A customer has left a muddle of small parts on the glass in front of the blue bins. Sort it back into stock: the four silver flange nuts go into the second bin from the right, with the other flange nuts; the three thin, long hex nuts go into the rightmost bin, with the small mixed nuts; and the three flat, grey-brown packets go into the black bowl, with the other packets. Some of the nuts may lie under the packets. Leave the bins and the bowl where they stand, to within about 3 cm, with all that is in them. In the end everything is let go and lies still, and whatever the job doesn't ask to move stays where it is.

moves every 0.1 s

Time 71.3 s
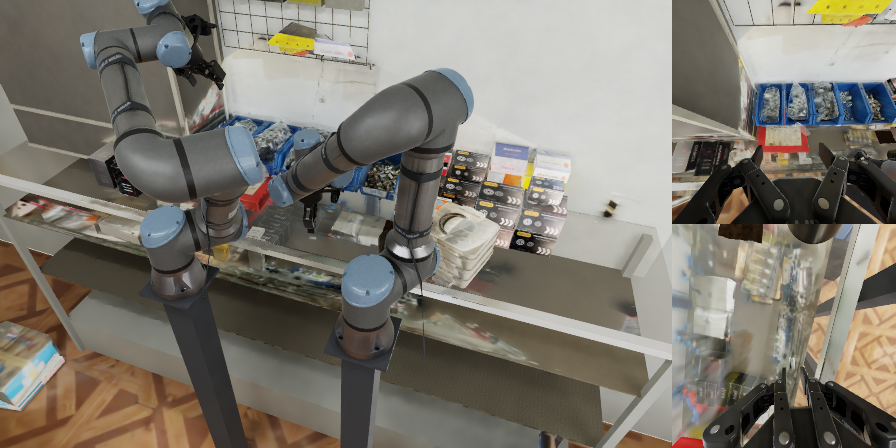C541 R481741517500600500489500401026 L407647567518587546594498467088

R500525500500497500500
R500523500
R500520500
R500515500
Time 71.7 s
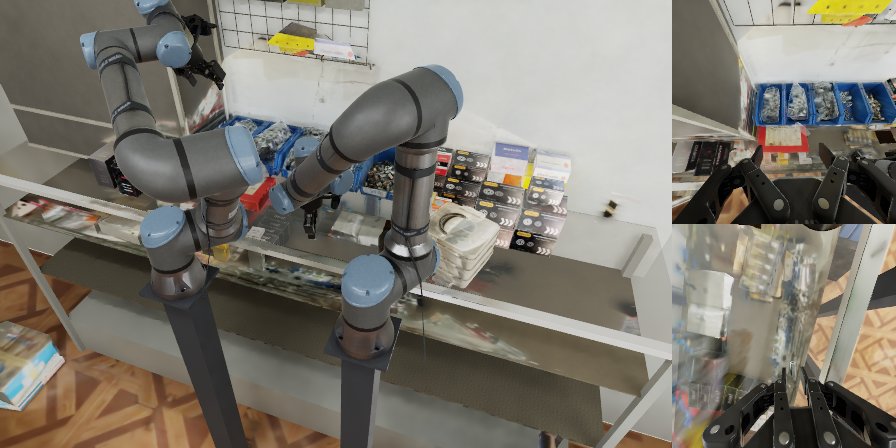C541 R481746517500600500491500400026 L407647567518587546594498467088

R500511500
R500507500
R500504500
R500502500500499500474
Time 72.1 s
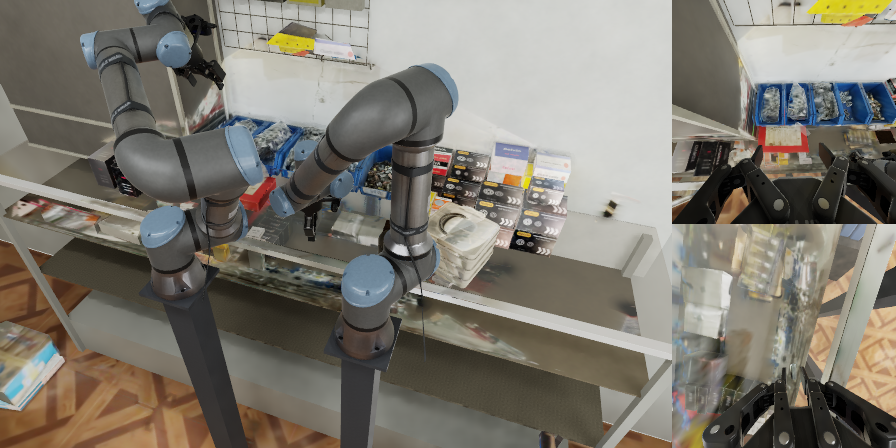C541 R481748517500600500491500400026 L407647567518587546594498467088

R501501500500499500474
R501500500500499500474
hold
R500500500500500500485
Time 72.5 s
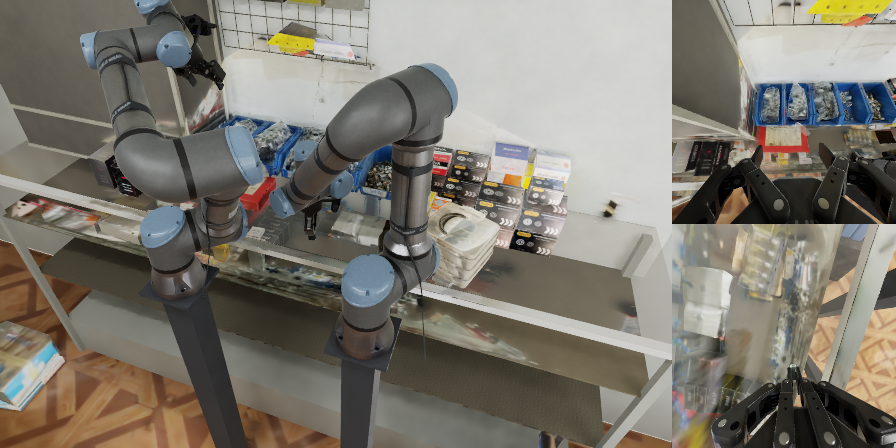C541 R481749517500600500492500400009 L407647567518587546594498467088

R500500500500501500491
R500500500500501500491
R500489500500501500491
R500478500
R500451500
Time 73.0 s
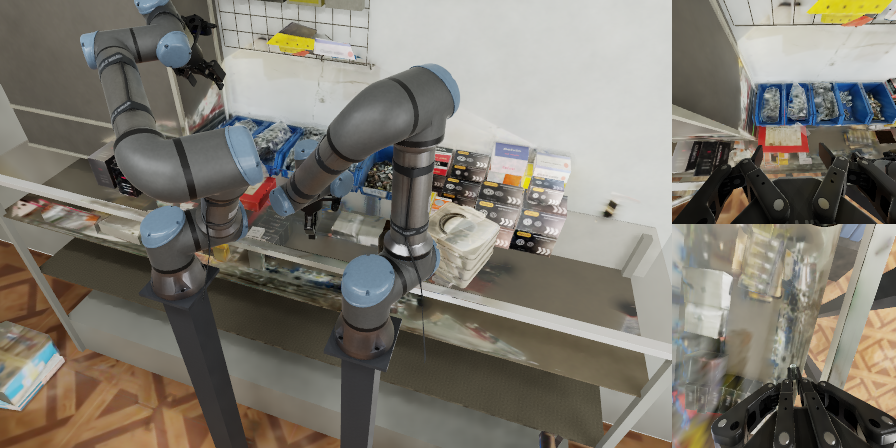C541 R481747517500600500492500400009 L407647567518587546594498467088

R500428501
R505407506
R510394510
R527400527
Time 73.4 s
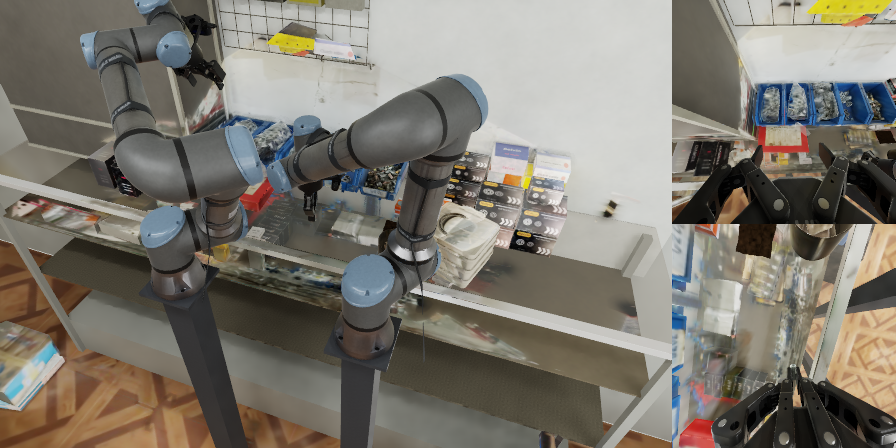C541 R482727519500600500491500400009 L407647567518587546594498467088

R543410542
R560434559
R572456571
R580475579
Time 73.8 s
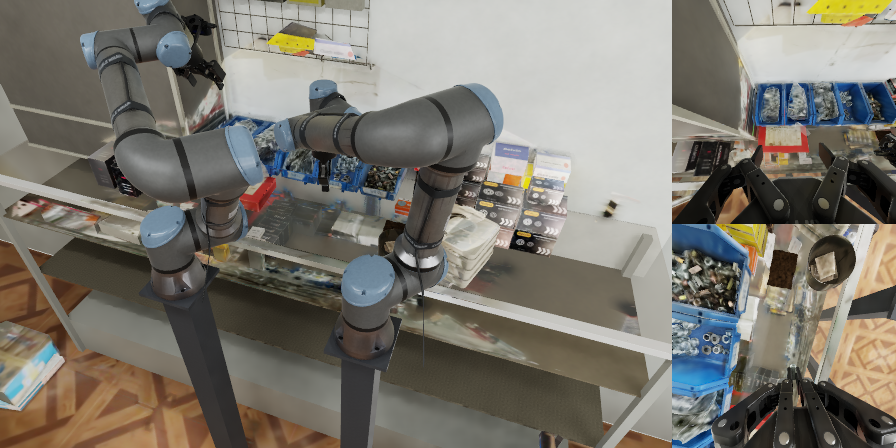C541 R494709532500600500491500400009 L407647567518587546594498467088

R585487583
R587494586
R588498587
R587508586
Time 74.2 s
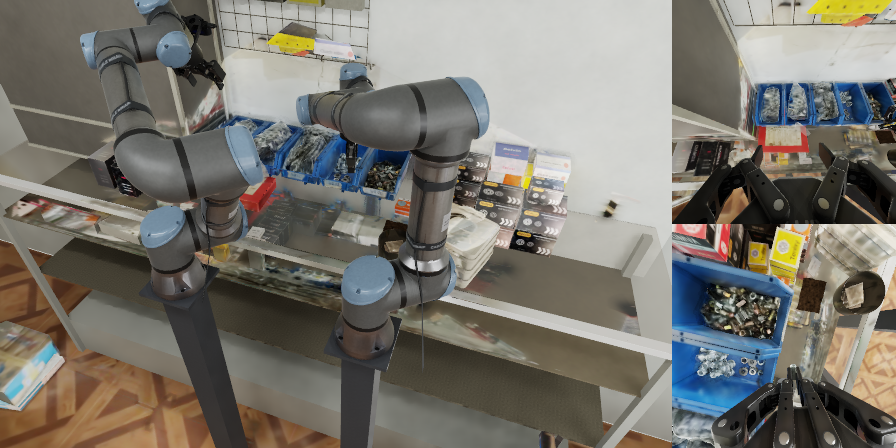C541 R514707552500600500491500400009 L407647567518587546594498467088

R586518584
R572534570
R559547557
R540549539
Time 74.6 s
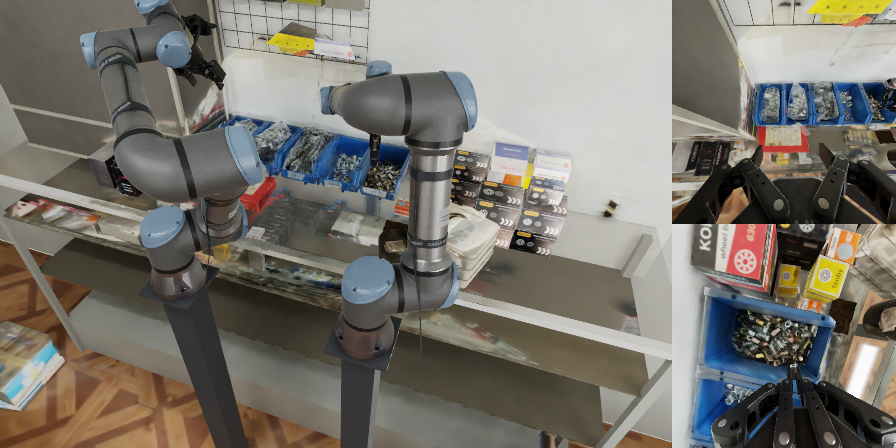C541 R532714570500600499491500400009 L407647567518587546594498467088

R525546525
R514536514
R507526508
R504517503500499500514
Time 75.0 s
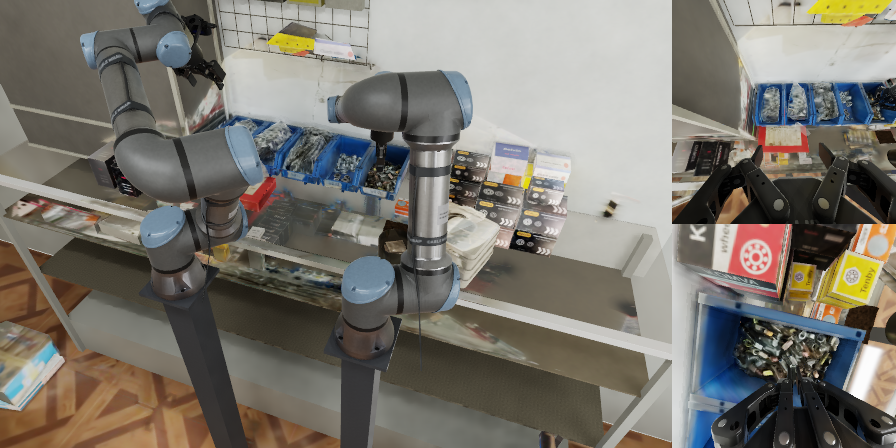C541 R537723574500600500491500400009 L407647567518587546594498467088

R502510502500499500511
R501506501500500500511
R500503501500500500511
R500502500500500500508
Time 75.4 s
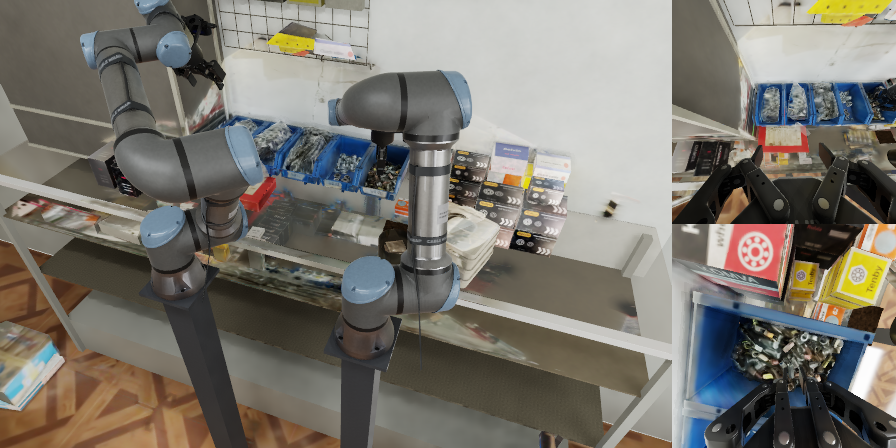C541 R537725575500600500492500400022 L407647567518587546594498467088

hold
hold
hold
hold
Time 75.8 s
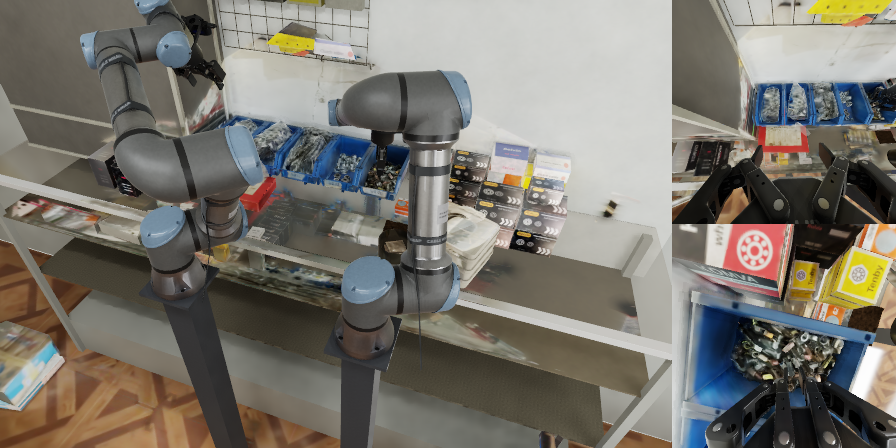C541 R537725575500600500492500400020 L407647567518587546594498467088

hold
R500491500
R500482500
R498460496
R497439492
R491431476501500500540
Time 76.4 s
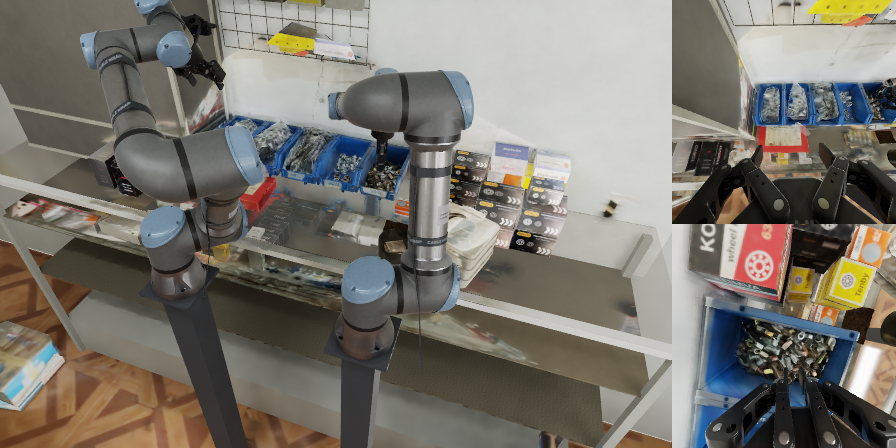C541 R537718574500600499492499400020 L407647567518587546594498467088

R485429461501500500540
R482442452501500500540
R481456447500500500540
R484471454500500500540
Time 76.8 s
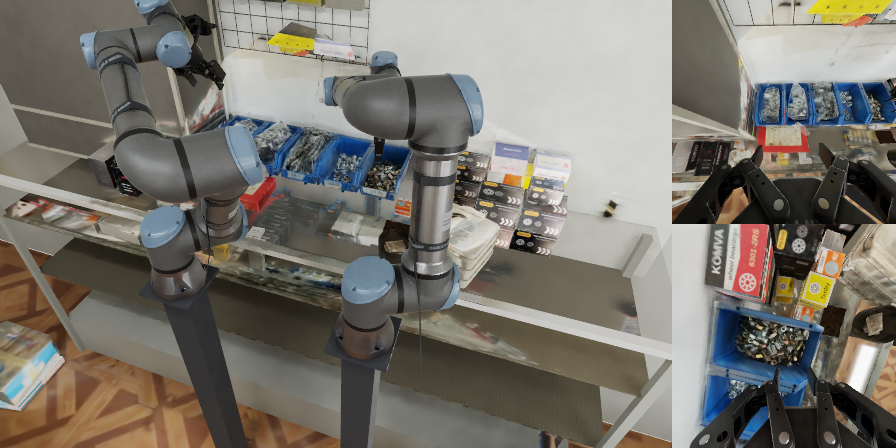C541 R534704565500600500492500400047 L407647567518587546594498467088

R487481462500500500540
R492489475500500500527
R495493485500500500527
R497496492500500500520
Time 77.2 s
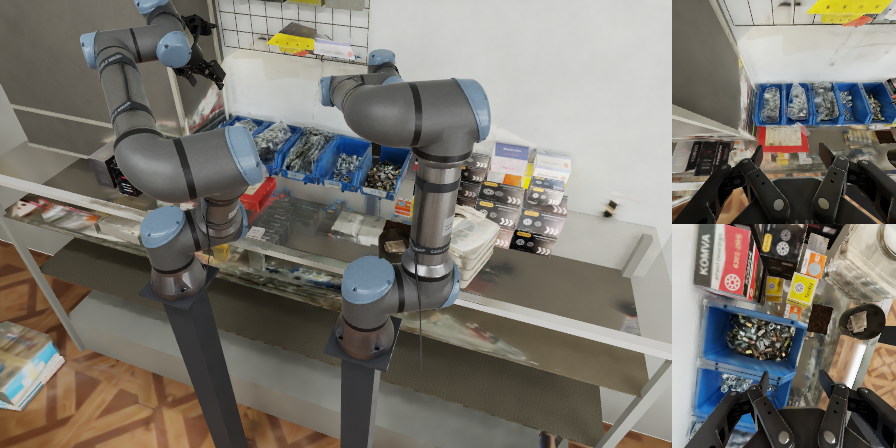C541 R531700557500600500491500400080 L407647567518587546594498467088

R498497496500500500507
R499498498
R499499498
R500499499
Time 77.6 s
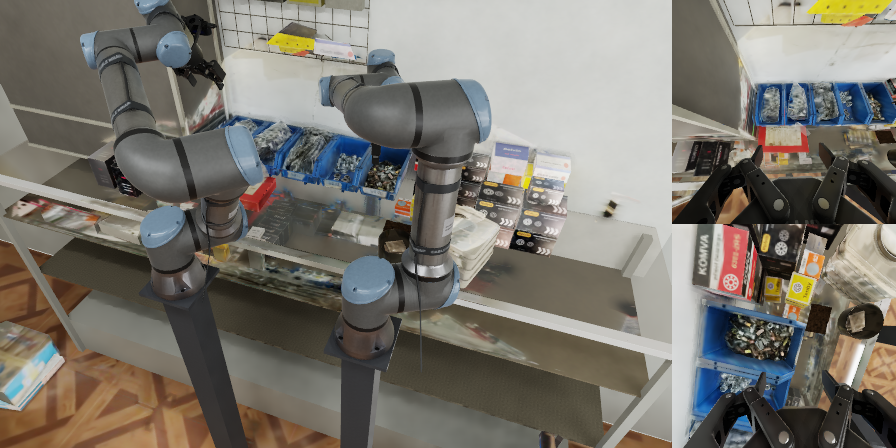C541 R530700556500600500491500400087 L407647567518587546594498467088

hold
hold
hold
hold
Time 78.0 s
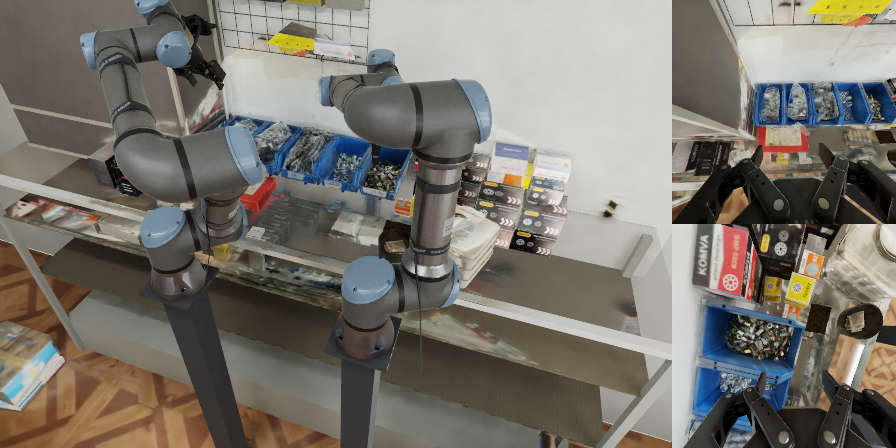C541 R530700556500600500491500400087 L407647567518587546594498467088

hold
hold
hold
hold
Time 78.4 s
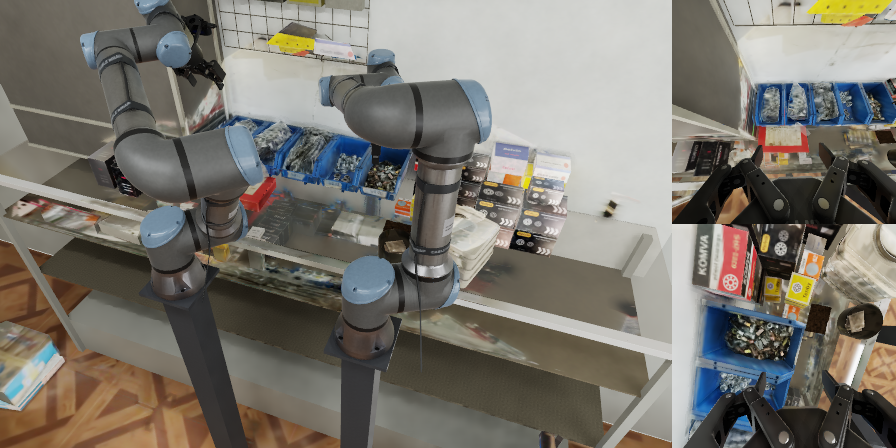C541 R530700556500600500491500400087 L407647567518587546594498467088

hold
hold
hold
hold
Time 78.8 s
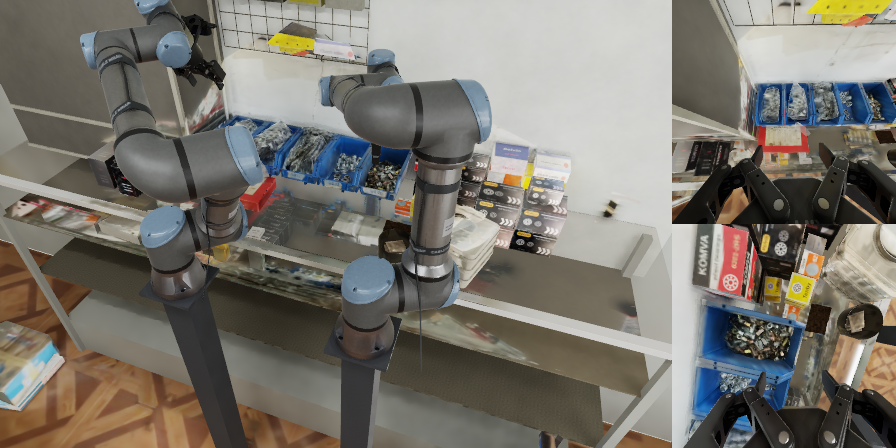C541 R530700556500600500492500400087 L407647567518587546594498467088

done
